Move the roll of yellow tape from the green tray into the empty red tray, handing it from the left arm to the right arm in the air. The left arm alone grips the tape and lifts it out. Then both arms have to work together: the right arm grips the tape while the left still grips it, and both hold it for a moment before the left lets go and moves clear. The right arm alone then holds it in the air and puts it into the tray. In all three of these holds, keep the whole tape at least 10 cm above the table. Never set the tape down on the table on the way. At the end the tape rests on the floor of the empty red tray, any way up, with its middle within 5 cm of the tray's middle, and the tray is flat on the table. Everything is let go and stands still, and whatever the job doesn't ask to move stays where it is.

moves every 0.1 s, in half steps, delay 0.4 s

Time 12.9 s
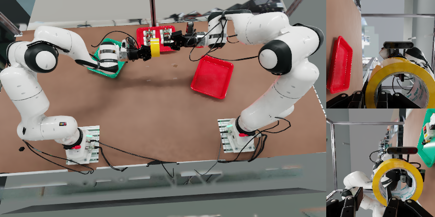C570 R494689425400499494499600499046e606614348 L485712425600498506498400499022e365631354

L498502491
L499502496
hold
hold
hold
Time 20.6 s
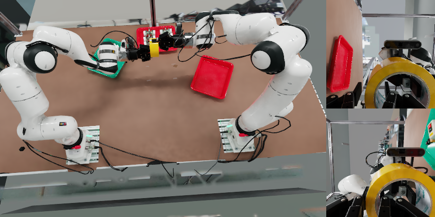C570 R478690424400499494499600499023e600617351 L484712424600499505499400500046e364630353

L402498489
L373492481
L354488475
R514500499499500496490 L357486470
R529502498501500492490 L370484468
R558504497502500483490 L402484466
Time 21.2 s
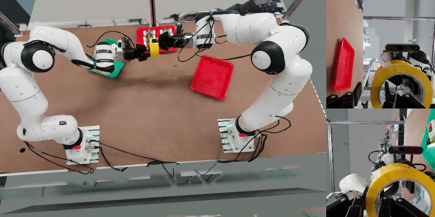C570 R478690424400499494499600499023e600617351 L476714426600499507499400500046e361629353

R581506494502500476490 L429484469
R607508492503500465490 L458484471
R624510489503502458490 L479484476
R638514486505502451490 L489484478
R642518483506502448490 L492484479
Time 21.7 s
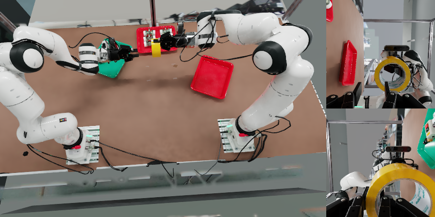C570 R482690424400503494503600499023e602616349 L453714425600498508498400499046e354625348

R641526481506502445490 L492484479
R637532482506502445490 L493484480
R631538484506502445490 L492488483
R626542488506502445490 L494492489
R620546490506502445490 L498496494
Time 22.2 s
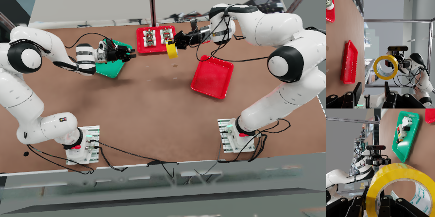C570 R505694423405530493530595501023e610610337 L450714424600498507498400499046e353624347

R617550492506502445490
R614554494507502447490 L504502499
R611558494509502446490 L504504502
R606564495509500446490 L502504503
R604568494509500446490 L501504504
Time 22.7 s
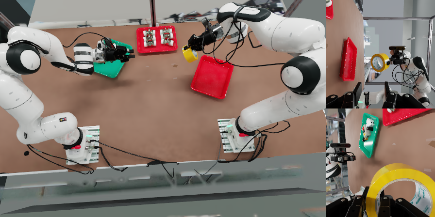C570 R530702419422562493562578502023e616606324 L449712422600499506499400499046e353622344

R599574495509498446490 L499502506
R598580497509498446490 L501502504
R593592497509498446490 L501502504
R590602500509498446490 L501502504
R580618503507498447490 L501502504
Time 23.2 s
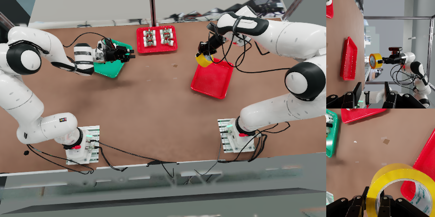C570 R551716417449586495586551503023e617606319 L449712421600499505499400499046e354622344

R569634505507496450490 L501502504
R550642510504496462490 L501502504
R532646513502494473490 L501502504
R516636518500494487490 L501502504
R504626519501494494490 L501502504
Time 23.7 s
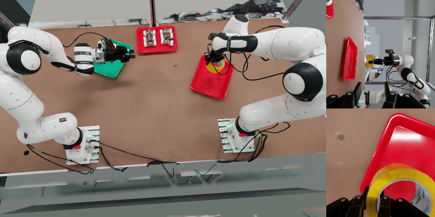C570 R571734414484599499599516503023e616606320 L449712421600499505499400499046e354622344

R496608521 L501500504
R492594519 L501500504
R489578518 L501498504
R487564520 L501498504
R486552521
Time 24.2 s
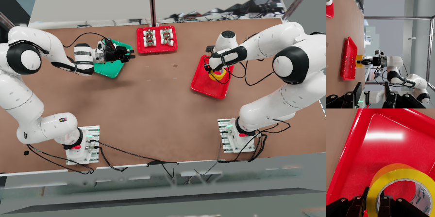C570 R580758413500600499600500503023e613609336 L449712421600499505499400500046e354622344

R484542522
R482534523
R481530522503494500490
R481526522503494500490
R480524520503494500490
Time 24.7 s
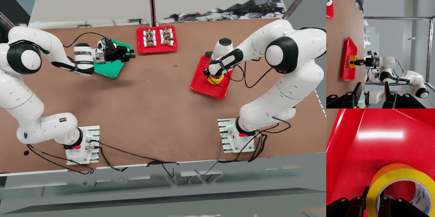C570 R581770412500600499600500503023e612613348 L449712422600499505499400499046e354622345

R480518520501494502490
R480516520501494502490
R480514520504494502490
R482512519504494502490
R482512516503494500490
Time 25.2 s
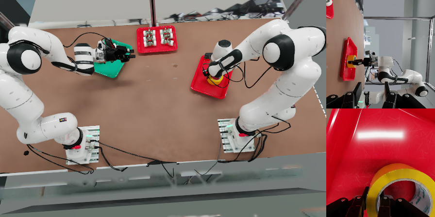C570 R581773413500600499600500503023e611615351 L449712422600499505499400499046e354622345

R485512514
R488510511
R492508506
R496508501
R499508498
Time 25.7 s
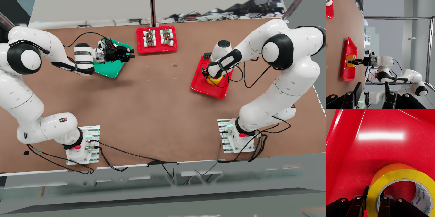C570 R580774414499600500600501504023e611615352 L449712422600499505499400499046e354622345

R500508497
R502508496
R502508496498502501523
R502508496498502501523
R502508496498502501523
R500506497498502501515
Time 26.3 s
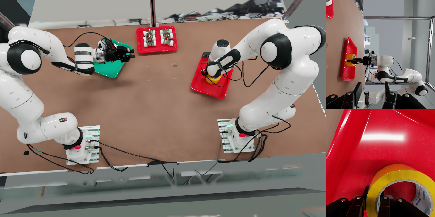C570 R578774416500600501600500506023e610616353 L449712422600499505499400499046e354622345

hold
R501496502
R503492500
R503492500
R503492498
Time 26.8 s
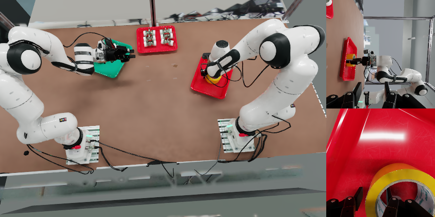C570 R578776415499600500600501506046e610617355 L449712422600499505499400499046e354622345

R502492499
R500492497
R499492496
R499472496
R499452496
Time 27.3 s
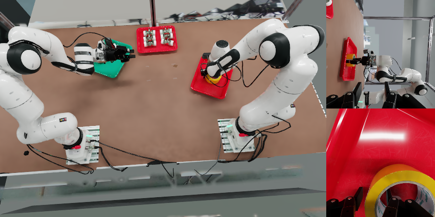C570 R578776416499600500600501505046e610617355 L449712422600498505498400499046e354622345

R501416494
R506390491
R509366488499494498500
R512352486500494497500
R512362483500494497500
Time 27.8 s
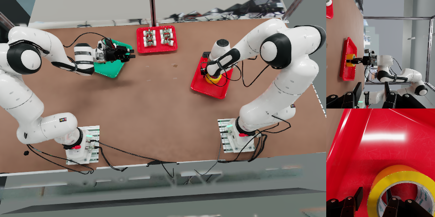C570 R577773416498600500600502503046e611616352 L449712422600498505498400499046e353622345

R512376483500494497500
R511410484499494498500
R508440487497494500500
R504470489497494500500
R503490490496494501500
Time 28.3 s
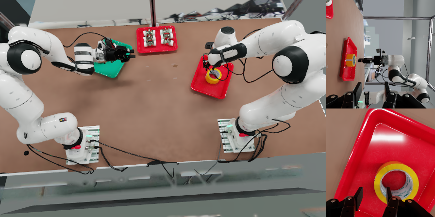C570 R577750417499600500600501503046e613608334 L449712422600498505498400499046e353622345

R501500492496494501500
R501502492496494501500
R501502494496494501500
R501502494
R501502494
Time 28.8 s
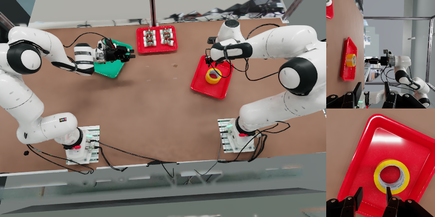C570 R578740416500600501600500503046e614606324 L449712422600499505499400499046e353622345

hold
hold
hold
hold
hold
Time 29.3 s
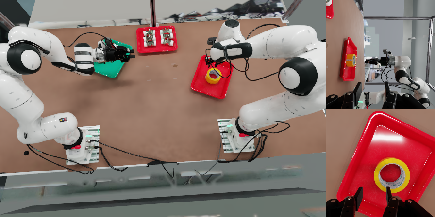C570 R578740415499600500600501505046e614606324 L449712422600499505499400499046e353622345

hold
hold
hold
hold
hold
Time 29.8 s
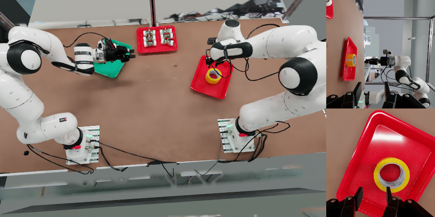C570 R578740415499600499600501506046e614606324 L449712422600499505499400499046e353622345

hold
hold
hold
hold
hold
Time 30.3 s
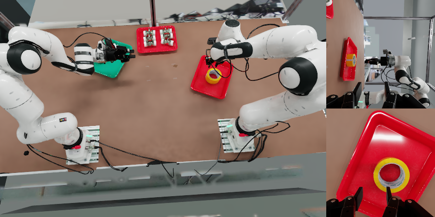C570 R579740415499600499600501506046e614606324 L449712422600499505499400499046e353622345

hold
hold
hold
hold
hold
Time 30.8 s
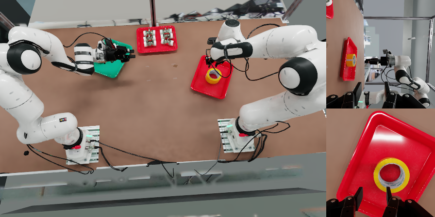C570 R578740415499600500600501506046e614606324 L449712422600499505499400499046e353622345

done
